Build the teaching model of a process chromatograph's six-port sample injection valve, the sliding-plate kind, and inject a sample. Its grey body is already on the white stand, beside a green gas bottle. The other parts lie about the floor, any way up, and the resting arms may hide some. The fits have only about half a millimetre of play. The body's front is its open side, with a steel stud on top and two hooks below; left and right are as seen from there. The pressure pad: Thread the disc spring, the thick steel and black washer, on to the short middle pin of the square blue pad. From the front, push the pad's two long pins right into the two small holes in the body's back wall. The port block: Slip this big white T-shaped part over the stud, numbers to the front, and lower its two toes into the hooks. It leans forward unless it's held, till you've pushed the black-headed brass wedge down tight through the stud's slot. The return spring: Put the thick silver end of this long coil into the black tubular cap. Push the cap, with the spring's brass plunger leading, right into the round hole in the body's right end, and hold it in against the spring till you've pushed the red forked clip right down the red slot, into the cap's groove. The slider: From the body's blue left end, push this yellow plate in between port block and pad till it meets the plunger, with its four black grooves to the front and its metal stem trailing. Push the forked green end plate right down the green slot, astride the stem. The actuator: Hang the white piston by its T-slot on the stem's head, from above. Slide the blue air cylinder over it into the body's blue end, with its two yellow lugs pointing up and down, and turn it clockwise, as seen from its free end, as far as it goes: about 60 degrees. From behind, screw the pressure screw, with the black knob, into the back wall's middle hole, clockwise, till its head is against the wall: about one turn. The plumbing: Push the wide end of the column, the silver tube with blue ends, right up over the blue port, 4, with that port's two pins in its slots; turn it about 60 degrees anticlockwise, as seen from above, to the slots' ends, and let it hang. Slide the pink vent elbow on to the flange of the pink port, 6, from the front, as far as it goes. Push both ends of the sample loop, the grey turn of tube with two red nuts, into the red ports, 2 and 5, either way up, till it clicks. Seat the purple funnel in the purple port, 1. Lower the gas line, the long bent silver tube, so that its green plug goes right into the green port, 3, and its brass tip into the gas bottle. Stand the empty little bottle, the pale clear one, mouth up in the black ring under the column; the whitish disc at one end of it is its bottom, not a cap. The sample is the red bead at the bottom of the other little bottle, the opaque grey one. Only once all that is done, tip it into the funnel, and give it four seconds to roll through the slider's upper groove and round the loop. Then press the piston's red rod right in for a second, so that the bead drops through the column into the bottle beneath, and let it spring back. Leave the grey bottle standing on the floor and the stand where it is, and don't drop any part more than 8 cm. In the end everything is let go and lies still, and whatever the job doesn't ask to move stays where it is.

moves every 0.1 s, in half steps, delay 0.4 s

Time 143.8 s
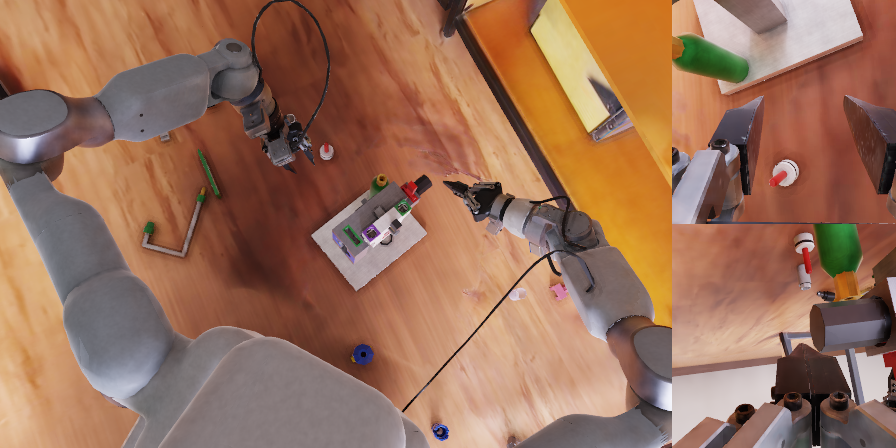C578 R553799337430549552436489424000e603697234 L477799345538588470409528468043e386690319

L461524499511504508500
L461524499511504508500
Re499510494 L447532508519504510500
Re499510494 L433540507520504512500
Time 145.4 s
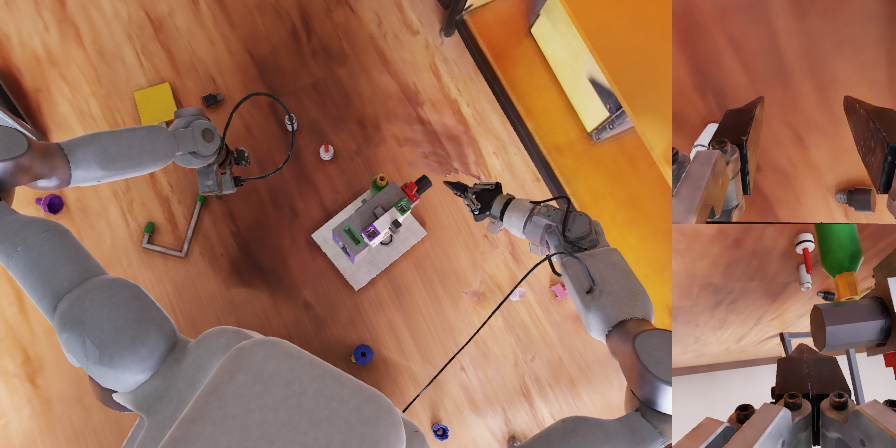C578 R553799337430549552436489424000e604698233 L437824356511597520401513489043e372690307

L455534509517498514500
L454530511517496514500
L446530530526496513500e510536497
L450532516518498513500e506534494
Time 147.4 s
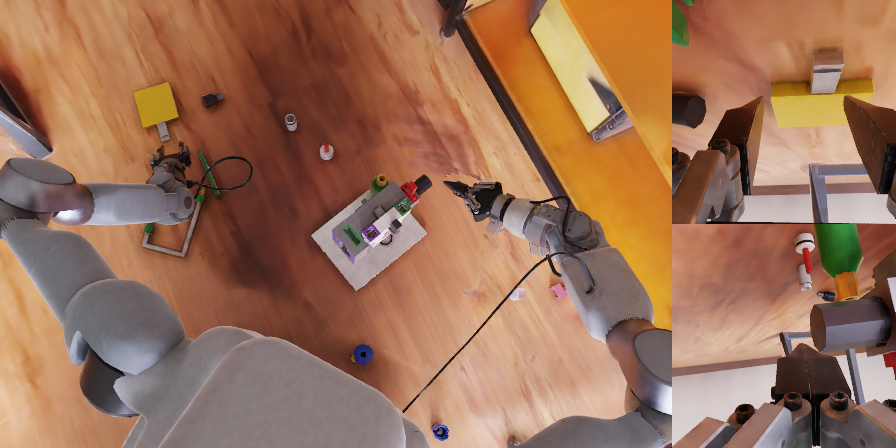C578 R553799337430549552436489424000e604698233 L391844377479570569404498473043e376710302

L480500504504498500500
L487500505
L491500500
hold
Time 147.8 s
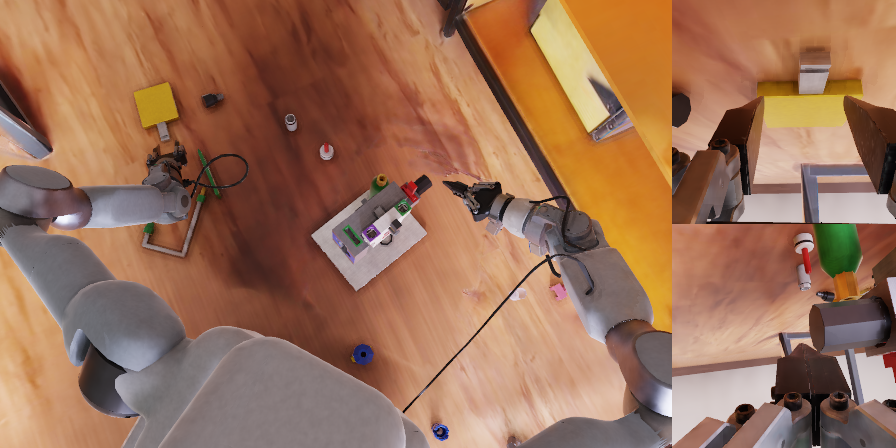C578 R553799337430549552436489424000e604699233 L388845378478569569404499470043e375711300

hold
hold
L492520518
L486534533
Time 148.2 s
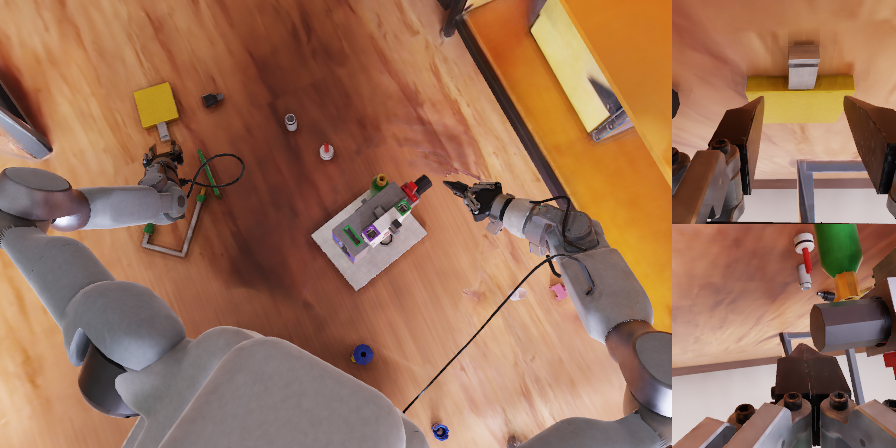C578 R553799337430549552436489424000e604699233 L386845379478568570405500470043e375712300

L481534536
L479522528
L485518522
L488518520
L491516516e508522489
L490510515e505520488
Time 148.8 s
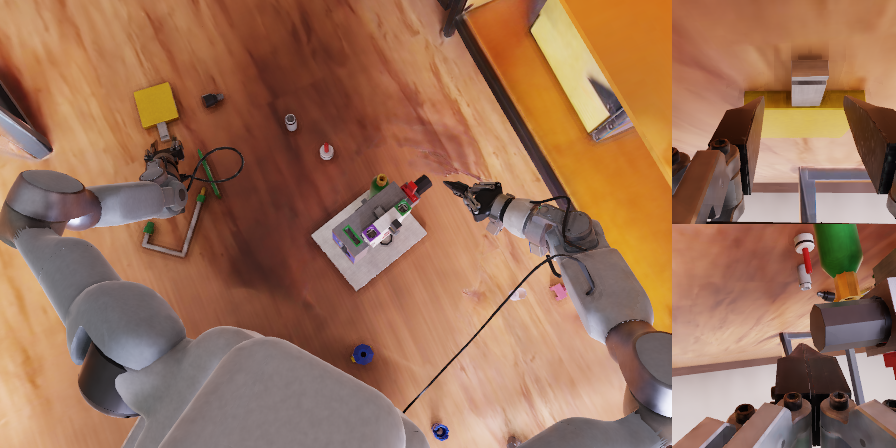C578 R553799337430549552436489424000e604699233 L385851384479568570405500470043e378717300

L490510510
L494506510
L493508508
L494508510
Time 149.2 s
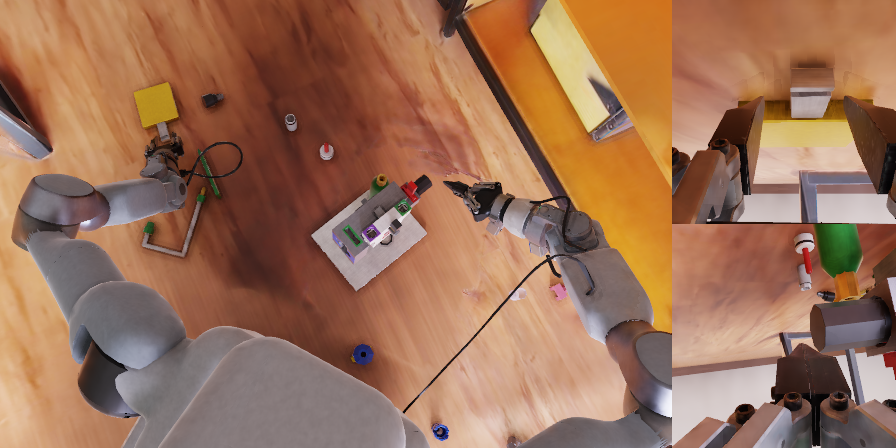C578 R553799337430549552436489424000e604699233 L383854388478568570405500470043e381721299

L494508510
L497504506500500500460
L497500504500500500460
L499498503500500500469
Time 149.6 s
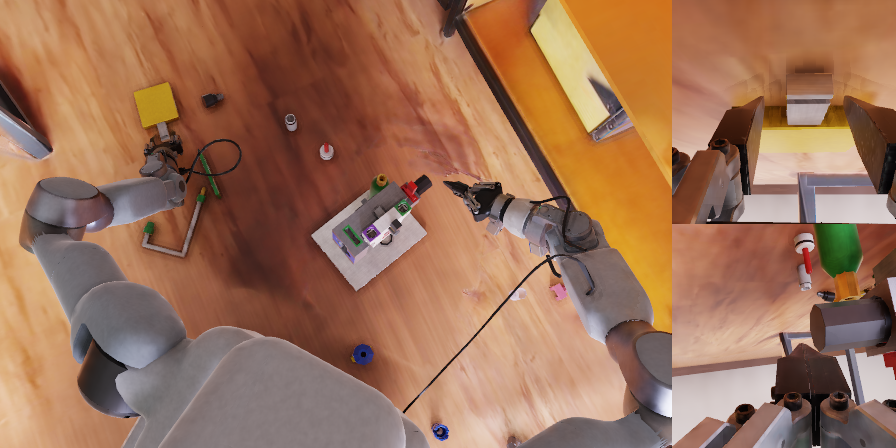C578 R553799337430549552436489424000e604699233 L382856389478568570405500470043e383724299

L499498503500500500479
L499498503500500500479
L499498503500500500479
hold
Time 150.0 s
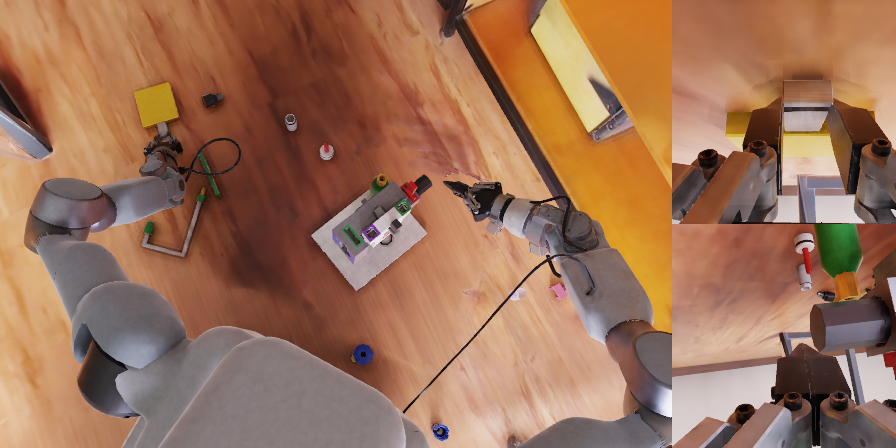C578 R553799337430549552436489424000e604699233 L382857390478568570405500470022e384724299

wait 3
L498490501
L498480501
L500448500
L504424500
L508448502
L513486500
L511504494
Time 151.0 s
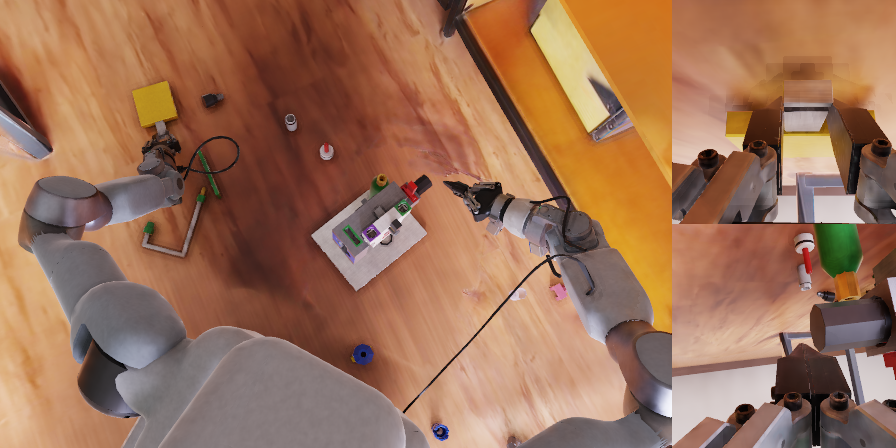C578 R553799337430549552436489424000e604699233 L381854390478568569405500470022e382722299

L503502496
hold
hold
hold
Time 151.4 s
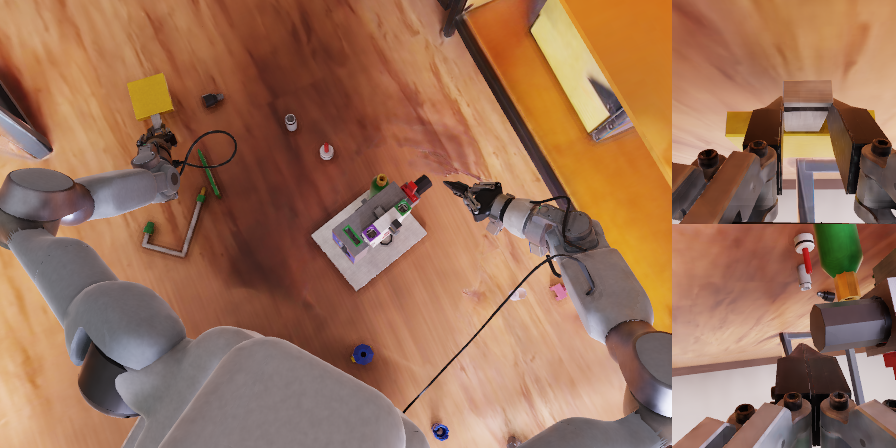C578 R553799337430549552436489424000e604699233 L381845391478568570405500470022e376715300

hold
L520492478497506490490
L539484454495510482490
L538482448494510481490
L546484447493512479490
L548482446492514477490
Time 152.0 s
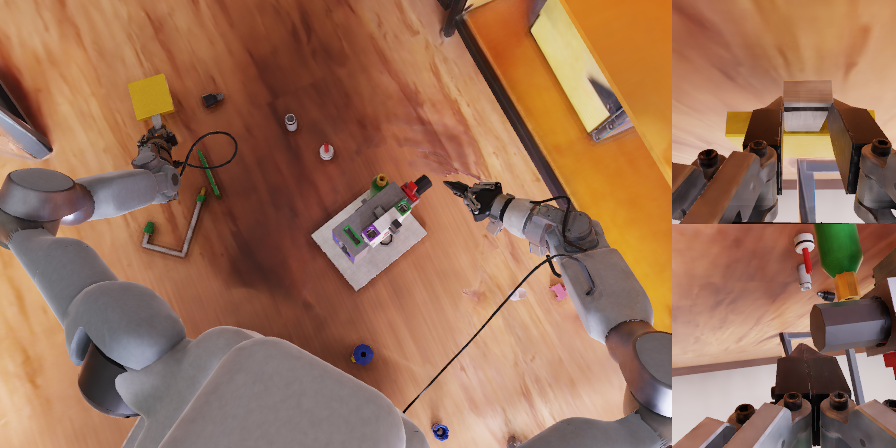C578 R553799337430549552436489424000e604699233 L383845390480569570404501471022e375714299

L542482448493512479490
L542480448494512481490
L547480445493512479490
L543482449493512479490
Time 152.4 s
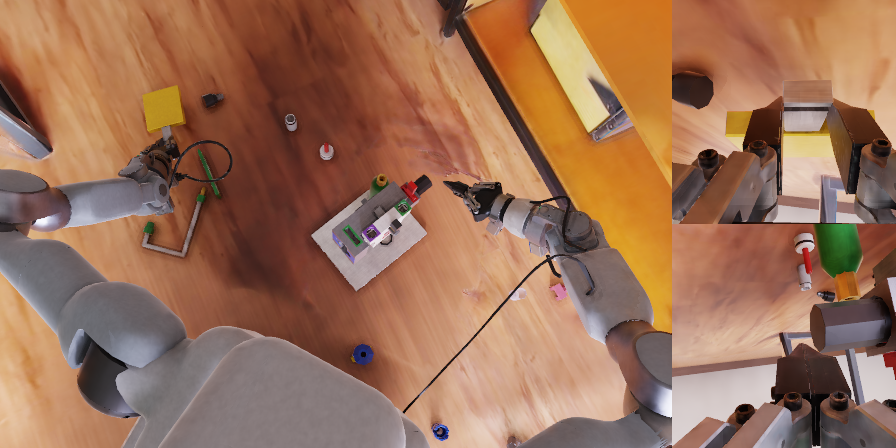C578 R553799337430549552436489424000e604699233 L391842380496573568403514479022e369705297

L542482448493512479490
L543480445493512479490
L539482447494512481490
L539484447494512481490e487482484
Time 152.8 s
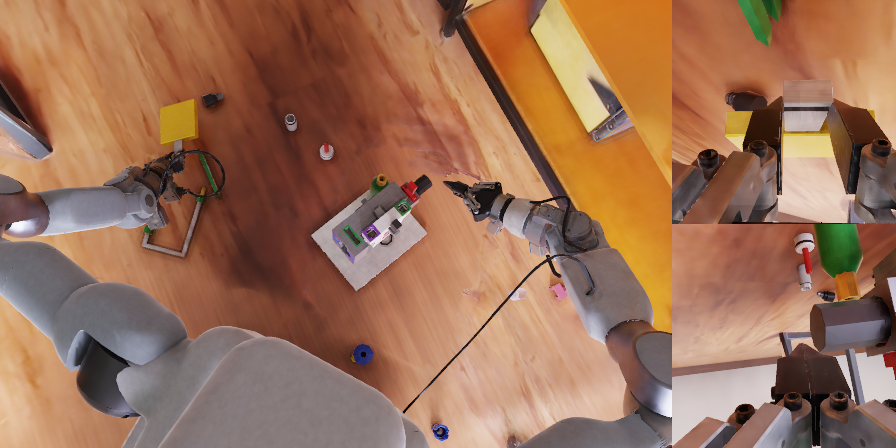C578 R553799337430549552436489424000e604699233 L400838369513576564405527487022e364698294

L540482444491512480490
L540480448494512481490
L540478453494510481490
L544480447493512479490
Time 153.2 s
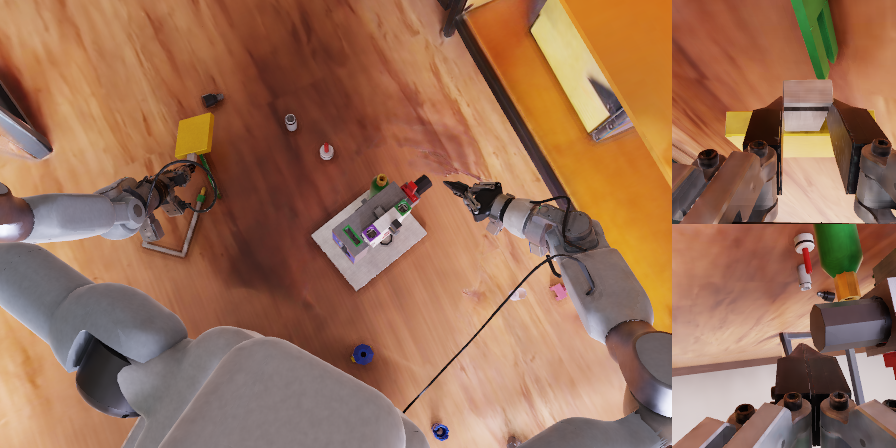C578 R553799337430549552436489424000e604699233 L409834359530575559409541494022e361693292

L538482449493512479490
L538482448491512480490
L539480447494512481490
L538482449494510481490
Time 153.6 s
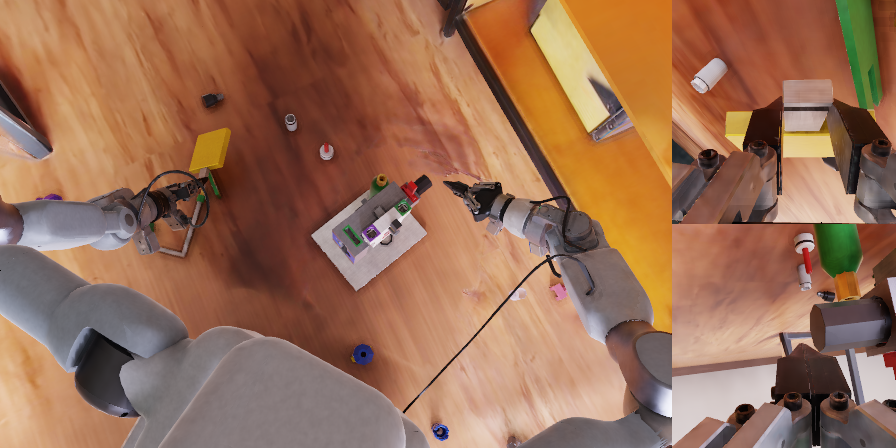C578 R553799337430549552436489424000e604699233 L418830348546572552416554500022e360690291

L539482447493512479490
L543480445493512479490
L538484449494512481490
L539484447494512481490
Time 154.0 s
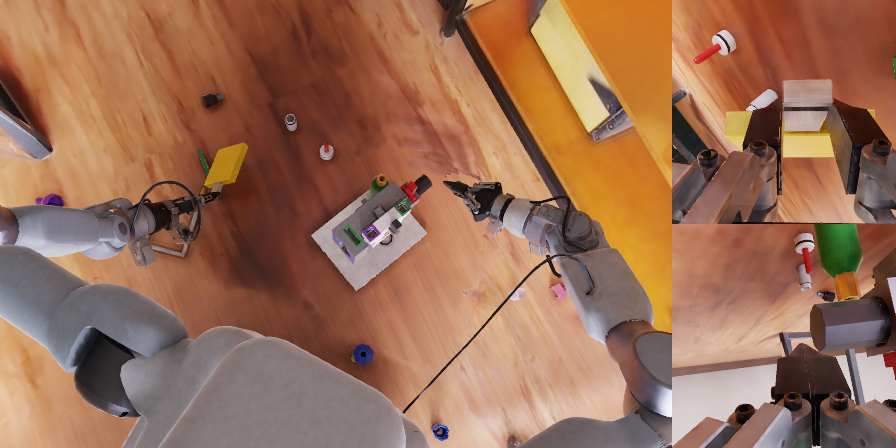C578 R553799337430549552436489424000e604699233 L426825338561566544425566504022e359688290

L541482446493512479490
L538482449492512481490
L538482449492512481490
L540480448493512479490
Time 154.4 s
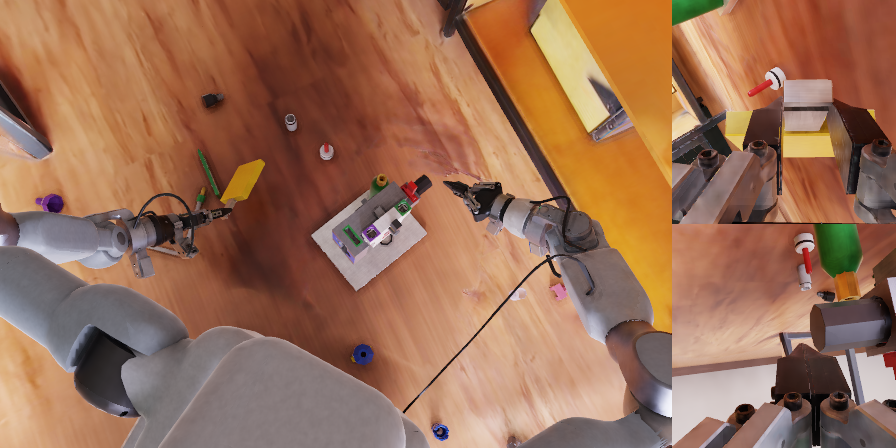C578 R553799337430549552436489424000e604699233 L435821327574558536436577508022e359690290

L538484449493512479490
L538484449494512481490
L540480448494512481490
L538480449493512479490e501530486
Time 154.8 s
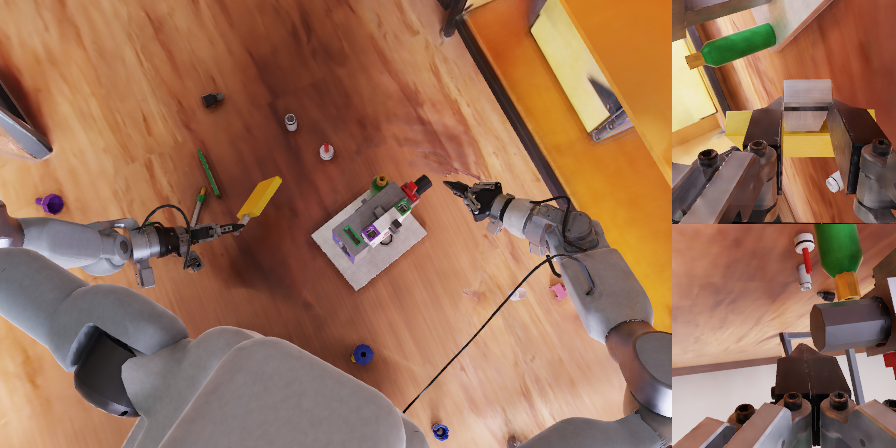C578 R553799337430549552436489424000e604699233 L444817316584548526449585509022e360693289

L538482449493512479490e502534483
L540480453493510479490
L540480456494510481490
L539480454494512481490
